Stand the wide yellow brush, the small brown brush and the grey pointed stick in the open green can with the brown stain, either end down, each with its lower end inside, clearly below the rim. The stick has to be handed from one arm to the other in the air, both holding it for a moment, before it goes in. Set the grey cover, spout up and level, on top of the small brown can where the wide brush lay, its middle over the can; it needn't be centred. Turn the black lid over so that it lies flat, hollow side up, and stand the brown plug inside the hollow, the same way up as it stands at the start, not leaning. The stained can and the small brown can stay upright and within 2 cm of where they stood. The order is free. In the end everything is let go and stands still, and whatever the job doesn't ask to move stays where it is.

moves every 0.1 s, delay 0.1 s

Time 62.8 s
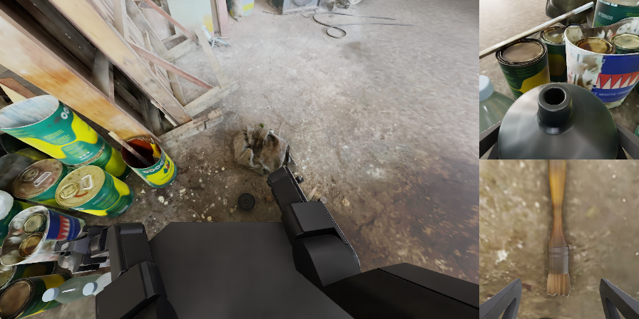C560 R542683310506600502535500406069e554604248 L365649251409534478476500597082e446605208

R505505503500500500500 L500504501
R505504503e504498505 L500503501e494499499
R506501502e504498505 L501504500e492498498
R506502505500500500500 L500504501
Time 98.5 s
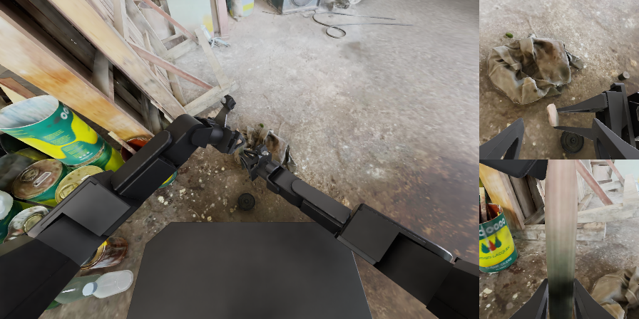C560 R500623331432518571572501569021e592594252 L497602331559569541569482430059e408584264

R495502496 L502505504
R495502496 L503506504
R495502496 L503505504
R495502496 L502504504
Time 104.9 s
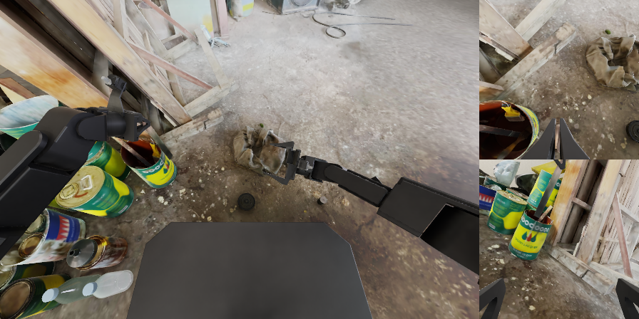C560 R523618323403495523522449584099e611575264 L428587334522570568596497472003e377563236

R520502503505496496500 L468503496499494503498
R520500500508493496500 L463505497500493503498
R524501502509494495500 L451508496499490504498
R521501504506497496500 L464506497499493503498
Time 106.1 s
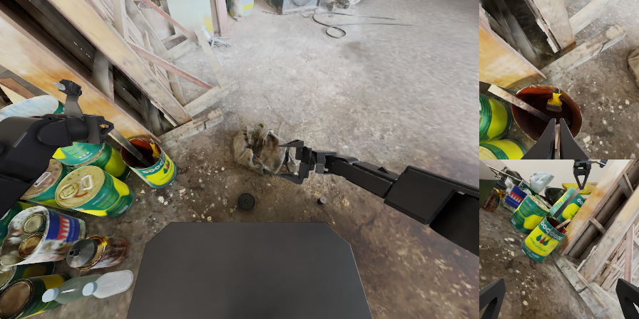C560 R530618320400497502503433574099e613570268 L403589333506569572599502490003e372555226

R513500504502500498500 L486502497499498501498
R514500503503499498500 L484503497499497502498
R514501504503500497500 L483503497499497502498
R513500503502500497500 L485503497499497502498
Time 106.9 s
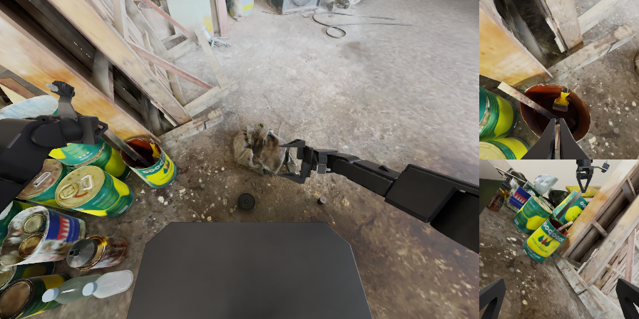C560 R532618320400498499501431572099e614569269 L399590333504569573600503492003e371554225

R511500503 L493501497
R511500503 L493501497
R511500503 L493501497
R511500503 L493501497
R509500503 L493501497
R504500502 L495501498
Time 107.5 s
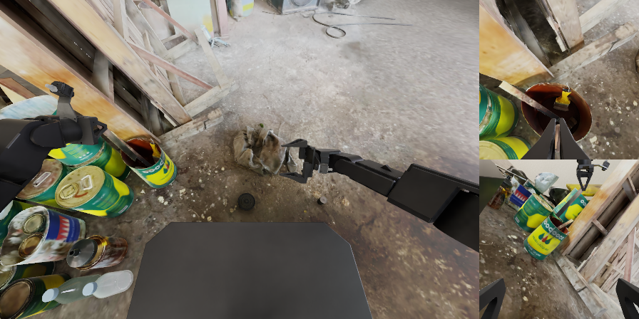C560 R534618320400500500500430572099e614568269 L398590332503569572600504493003e371553224

L497500499
L499500500
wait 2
L497502502
L494504504499500499498
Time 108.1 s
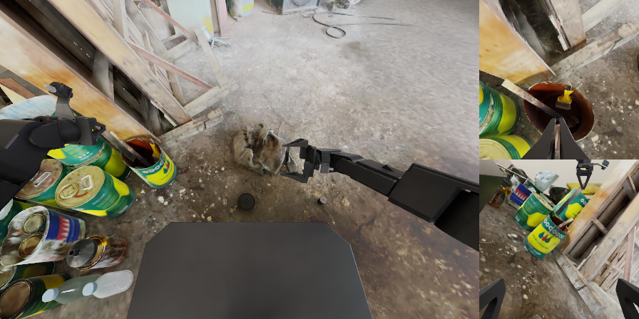C560 R534619321400500500500430572099e614568269 L397590332502569572600504493003e371553224

L488510507499501499498
L483514510499502499498
L483522509
L485526507
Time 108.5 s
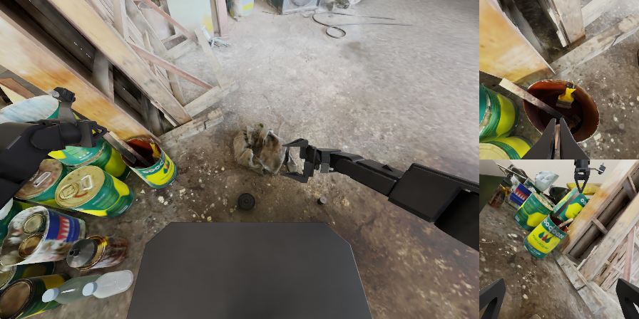C560 R534619321400500500500430572099e614568269 L393595334506570571599502490003e371553225

L494533502
L501537501
L506538499
L505537499
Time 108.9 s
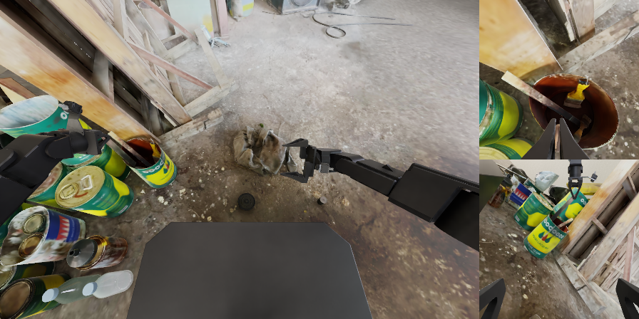C560 R534619321400500500500430572099e614568269 L389609334504570571599503491003e373557226

L505534499
L507533499500500499498
L509531501
L509530501500500500498
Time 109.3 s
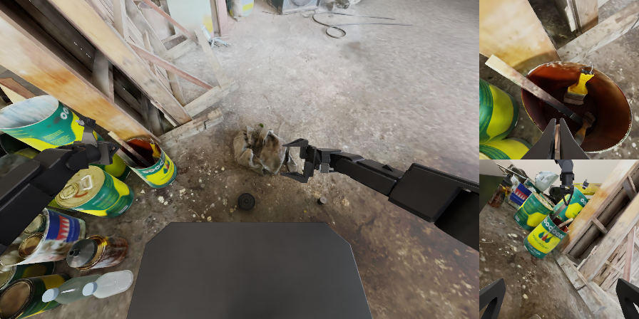C560 R534619321400500500500430572099e614568269 L389620333504570571599504490003e376562226

L509527502
L510523503
L508518503
L508515504
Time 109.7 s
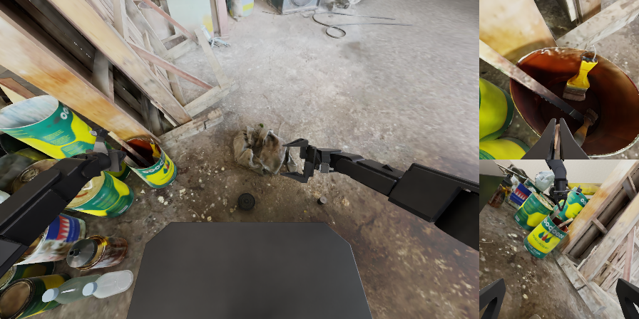C560 R534619321400500500500430572099e614568269 L390629333503570571599505491003e378566227

L508513504
L509512504
L509510504500500500498
L509509504
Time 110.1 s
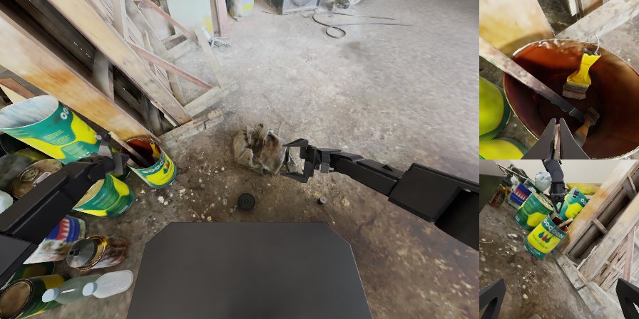C560 R534619321400500500500430572099e614568269 L390633332502570571599506491003e379567228

L509506504
L509506504
L508507505
L509507504
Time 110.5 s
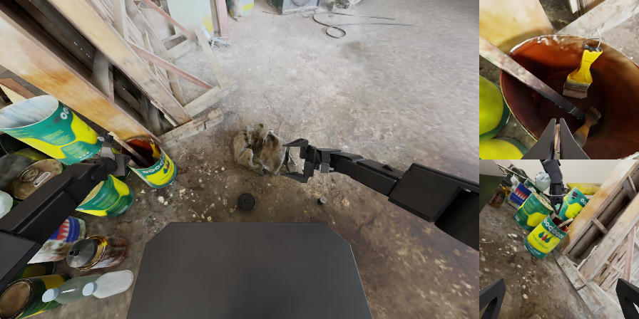C560 R534619321400500500500430572099e614568269 L390635332502571571599506491003e380568229

L509504504
L509501504
L509501505
L509501504
L509501505
L509501505
L509501504
L509501504
L509501504
L509501504
L509501504
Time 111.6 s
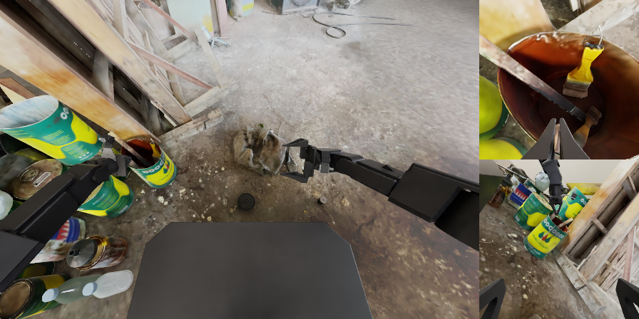C560 R534619321400500500500430572099e614568269 L390636332502571571599506491003e381569229

L507500505
L503498504
L501499502
hold
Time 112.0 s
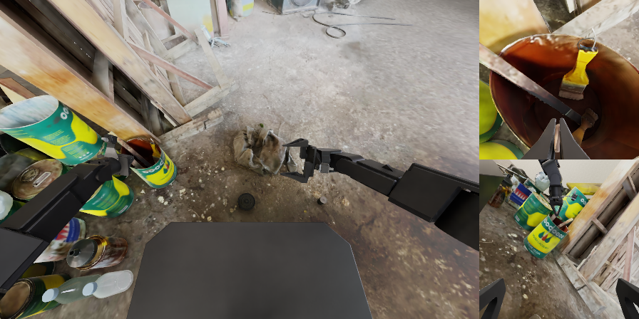C560 R534619321400500500500430572099e614568269 L392636333503570571599505491003e381570229

hold
L501499501501500500530
L501499501501500500530
L501500500500500500523
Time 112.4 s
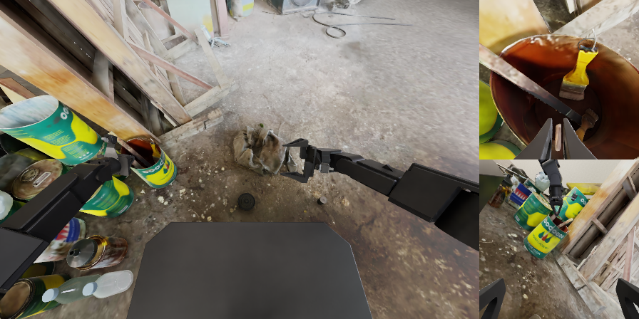C560 R534619321400500500500430572099e614568269 L392636333503570571599506491027e381570229

L501500500500500500505
hold
hold
hold
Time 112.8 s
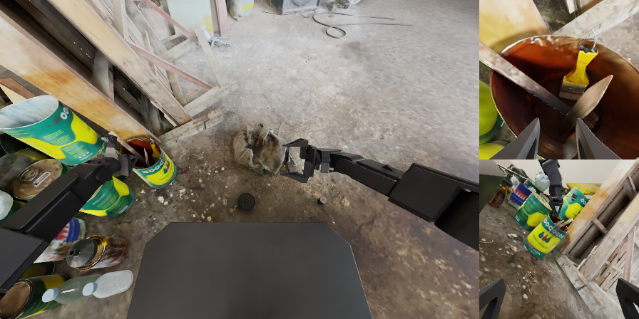C560 R534619321400500500500430572099e614568269 L392636333503570571599506491031e381570229

L502494499
L501488498
L502473495
L499460491
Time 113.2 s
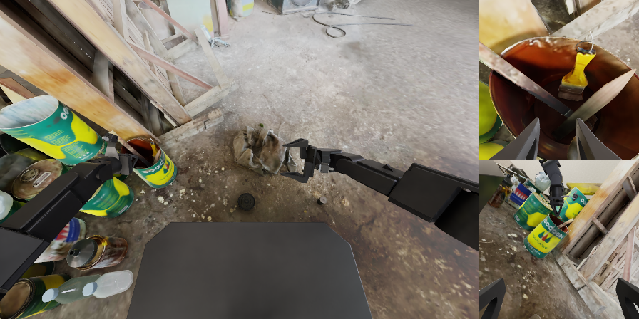C560 R534619321400500500500430572099e614568269 L394633334503570571600504492031e380568228

L502458488499503502540
L510461488499505503540
L527478489498508503540
L535494487495509503536
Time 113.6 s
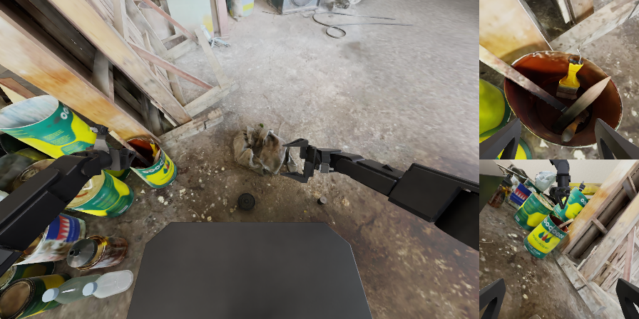C560 R534619321400500500500430572099e614568269 L396622331503572570599506489070e377564225

L533502488495508503524
L535503490495508503510
L537505491495509503500
L544505494496510502500
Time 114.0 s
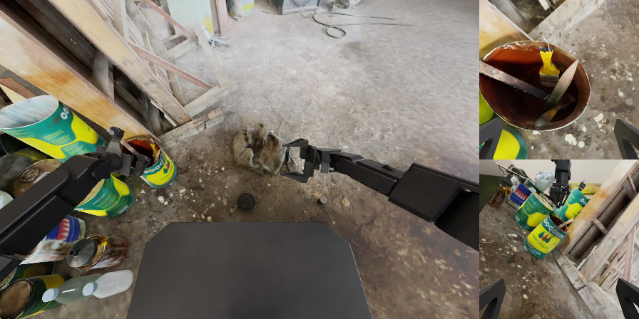C560 R534619321400500500500430572099e614568269 L407624325505578563597511479098e377564226

L531501497498506500500
L530501496498506500500
L532503494496507503500
L542505494495509502500
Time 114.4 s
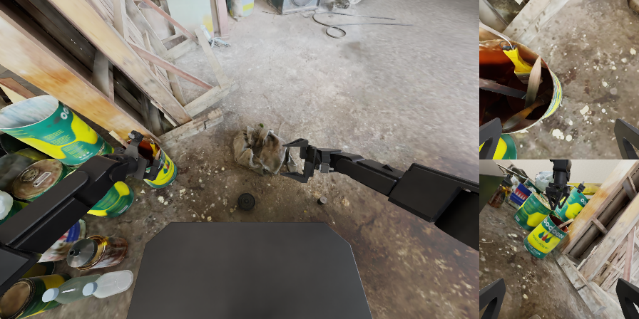C560 R534619321400500500500430572099e614568269 L420627322507582556594513468098e380568229

L533501497498506500500
L528501496498506501500e510512505
L531503494496507502500
L542505494495508501500
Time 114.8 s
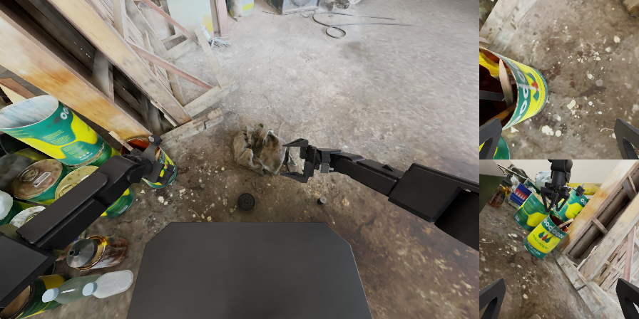C560 R534619321400500500500430572099e614568269 L430629320509585551591514461099e383572232

L531501496498506500500
L529501496498506500500
L531504493496507503500
L542505493495509502500
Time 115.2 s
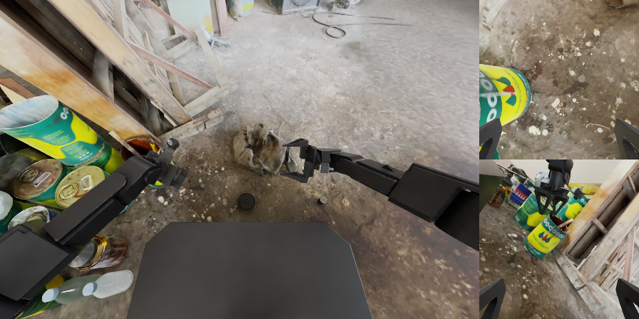C560 R534619321400500500500430572099e614568269 L442633317509589544586515451099e388577236

L531501496497506500500
L526503497498506501500
L528508494496507503500
L539511493494508502500
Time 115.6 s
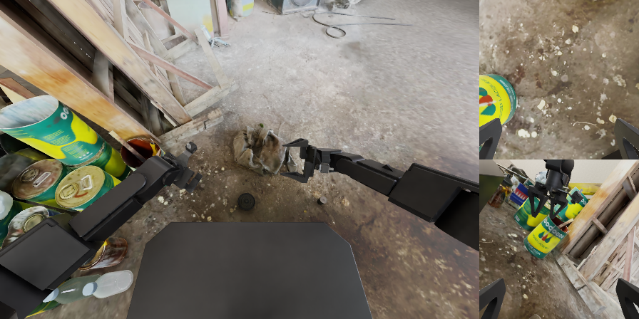C560 R534619321400500500500430572099e614568269 L453635316511591539582514444099e393581240

L526508496497505501500
L520511497497505501500
L520518494495506503500
L530523494494508504500
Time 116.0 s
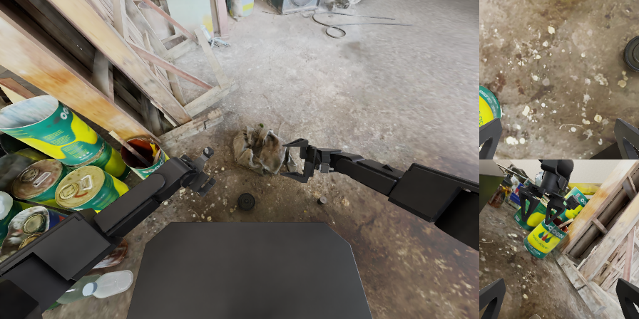C560 R534619321400500500500430572099e614568269 L463639313512594533576513436099e399586245

L522515496496505502500
L517516497496504502500
L518520495495506503500
L527525494494508504500
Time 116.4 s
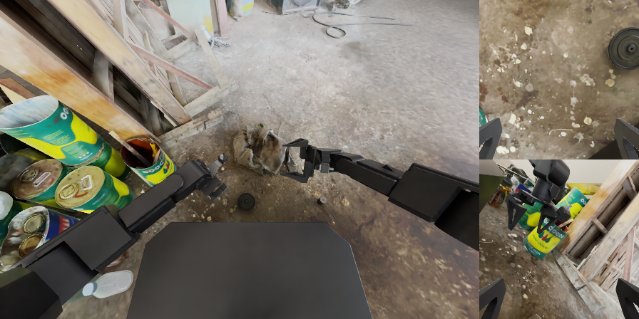C560 R534619321400500500500430572099e614568269 L473646311511596526570511429099e406589249

L520517496496505502500
L517517497496504503500
L518521496495506504500
L528526494494508504500
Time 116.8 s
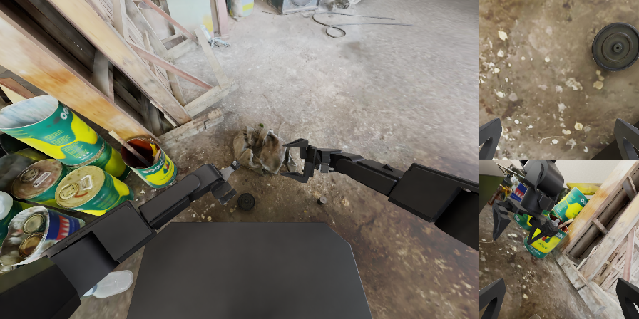C560 R534619321400500500500430572099e614568269 L482655309508598518562509422099e415592255

L519517495496505502500
L515518496496504503500
L517521496495506504500
L527525495494507504500
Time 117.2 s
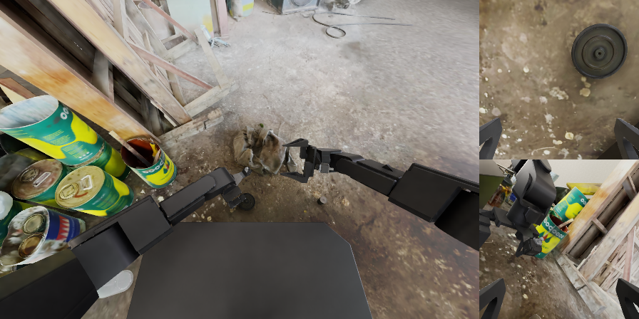C560 R534619321400500500500430572099e614568269 L490662307506599512556507417099e422594259

L520517496496505502500
L513516497496504503500
L509516497496504503500
L514514498497504503500
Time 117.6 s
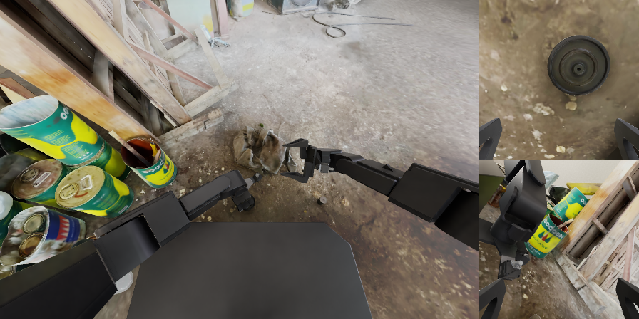C560 R534619321400500500500430572099e614568269 L498669305504600506549503413099e432595263

L513511498498503502500
L508510498498502502500
L504508499498502502500
L502504500
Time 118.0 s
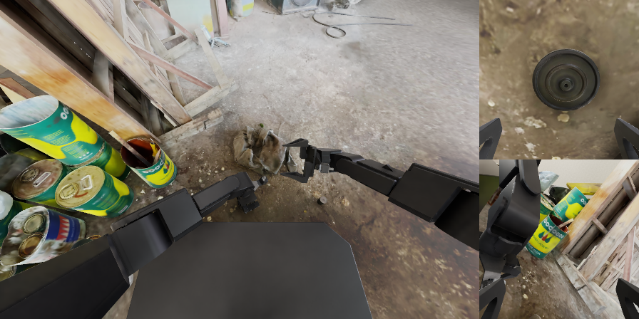C560 R534619321400500500500430572099e614568269 L503673304502600502545501411099e438596266

L503503501
L504503500499501500500
L506504499498502501500
L506504500
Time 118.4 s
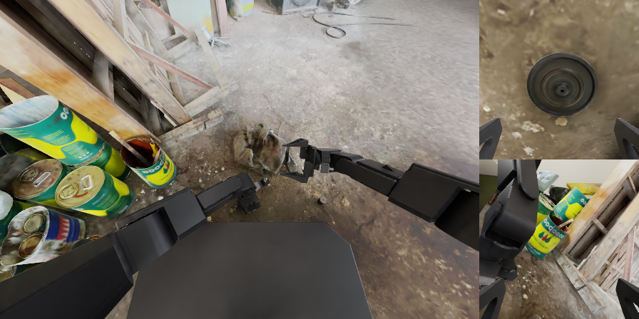C560 R534619321400500500500430572099e614568269 L504675303501600501543500410099e441595267

L505504500
L502502500
hold
hold
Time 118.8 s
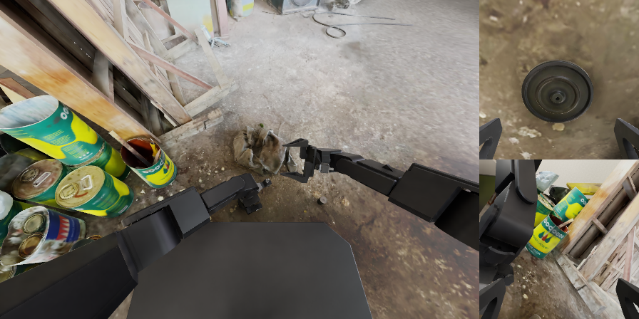C560 R534619321400500500500430572099e614568269 L506677303500600500543500410099e443595268

hold
hold
hold
hold
hold
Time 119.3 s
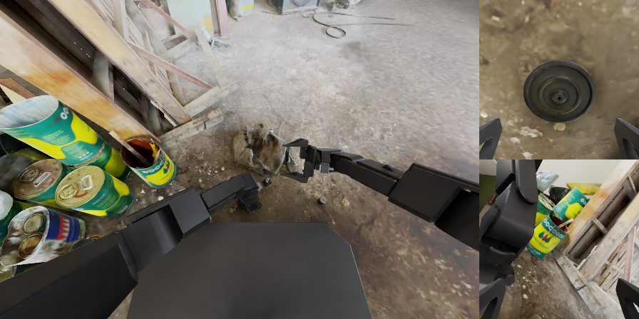C560 R534619321400500500500430572099e614568269 L506676303500600500543500410099e443595268

hold
L501503500
L501507500
L502514500499501501500
L501518500
L499513500
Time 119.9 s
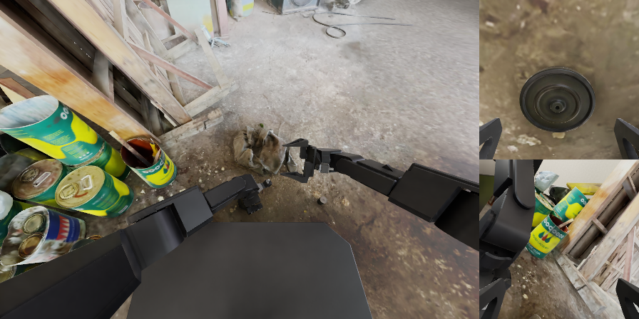C560 R534619321400500500500430572099e614568269 L507680304501600500542500409099e446595269

L497512499
L498512500
L499511499
L499506499
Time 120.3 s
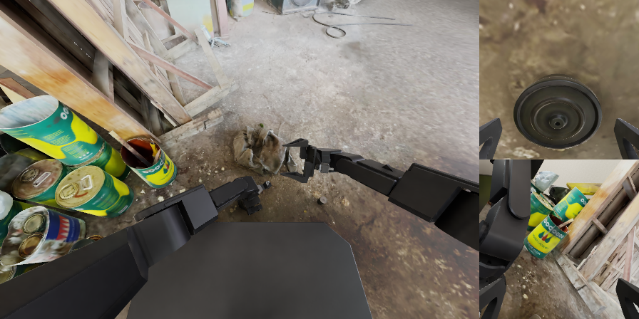C560 R534619321400500500500430572099e614568269 L508685304501600500542500409099e450595270

L498506500
L498507500
L499507500
L498505499
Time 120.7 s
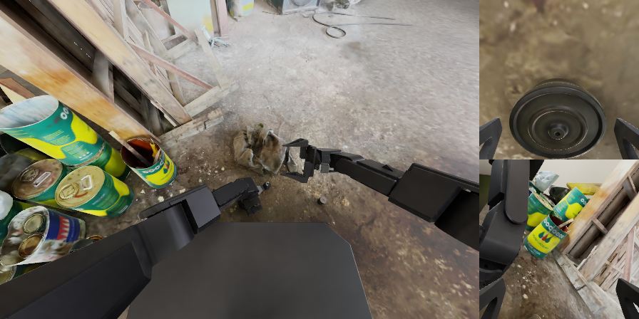C560 R534619321400500500500430572099e614568269 L507688304500600500542500409099e452594271

L498504499
L499504500
L499503500
hold
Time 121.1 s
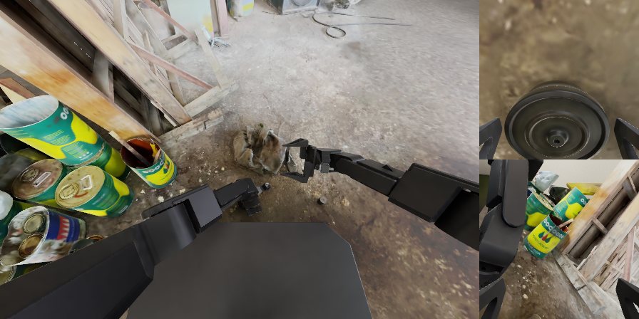C560 R534619321400500500500430572099e614568269 L507689304500600500543500410099e453594271

hold
hold
L499499500501500500460
L499499500501500500460
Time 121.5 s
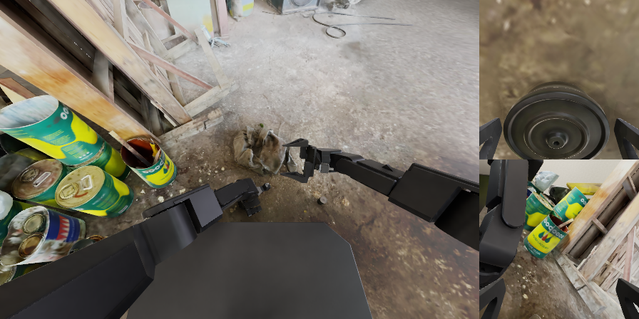C560 R534619321400500500500430572099e614568269 L507689304500600500542500409092e453594271

L499500499500500500460
L499500499500500500460
L499500499500500500460
L500500499500500500460
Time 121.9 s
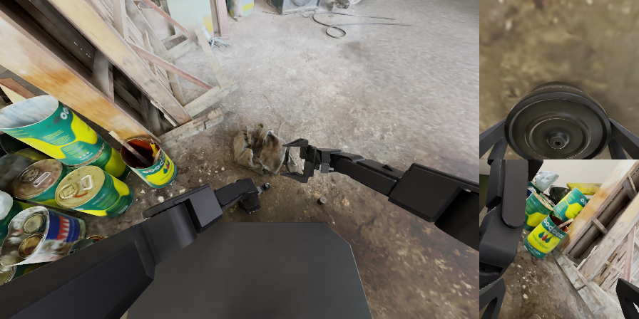C560 R534619321400500500500430572099e614568269 L507689304500600500542500409082e453594271

L499496499500500499490
L498491500499500498490
R499499500 L496480502499499495490
R498499500 L488474503499498493490
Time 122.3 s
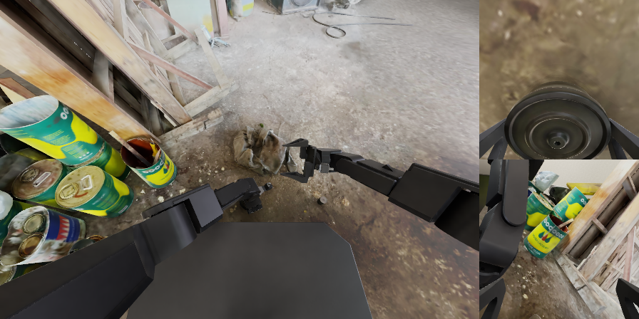C560 R534619321400500500500430572099e614568269 L509686304502600500541499409082e452594271

R496499500 L484470505499497490490
R495499500 L488470502498497488490
R493498499 L493471500497496484490
R490498499 L493473500496496482490
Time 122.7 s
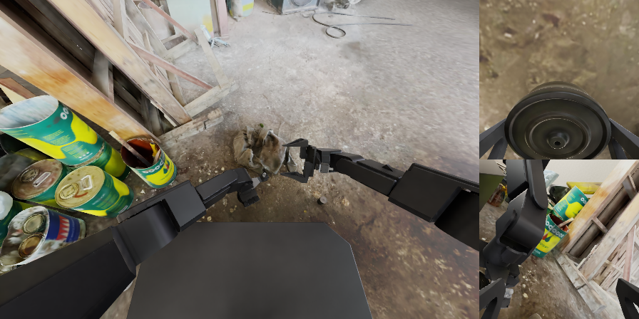C560 R534619321400501501500430572099e614568269 L507674307516599498543491410082e440594270

R488498499 L489475503497495482490
R487498499 L488476504497495482490
R485498498 L489476503496496482490
R482497498 L489477503496495483490
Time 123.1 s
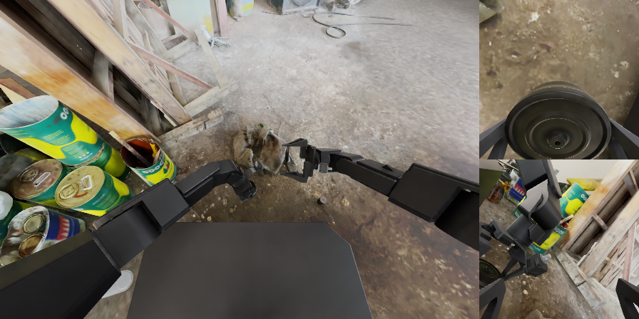C560 R534620322400502502500430572099e614568269 L508661310546588494541472413082e429592267

R479496497500498502500 L488477504496495483490
R478496496500498502500 L488477503496495482490
R478495496500498503500 L487479504496495483490
R478495496500497503500 L486479503495495483490
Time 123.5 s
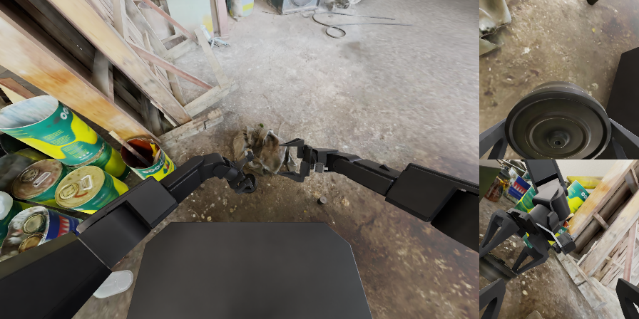C560 R531620322400503503500430572099e613569269 L508649313569572492535458416082e423591266

R478496496500497502500 L486480504495495483490
R478496497 L485482505495494484490
R479495497 L485482506495494484490
R480494497501498502500 L485481505495495484490
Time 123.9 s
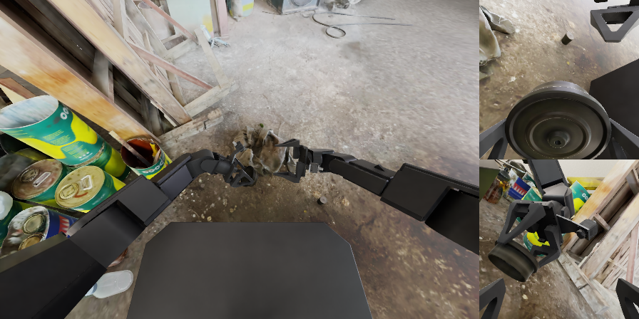C560 R527620322400502502500431572099e612570270 L508637316587549492524445420082e420590265

R481494497501498502500 L485482506495495484490
R482495497501498502500 L485482507495494484490
R482495497501498502500 L486483508495494485490
R483495496500498502500 L487485507496496487490
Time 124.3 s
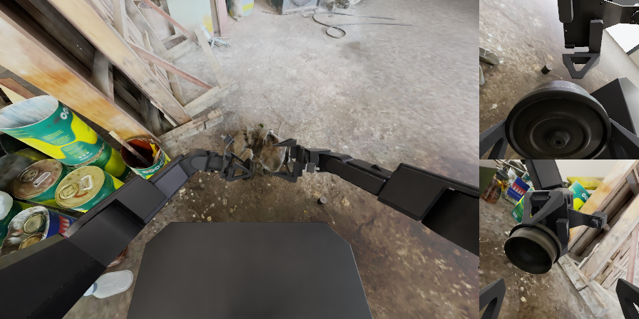C560 R525620322400502503500430572099e611571270 L506628317596528494514436424082e419590265

R485495496500498502500 L489490505497497490490
R486496496501498502500 L492491506498497492490
R486496496500498502500 L494489507498497493490
R486496496500498502500 L496489507499497494490
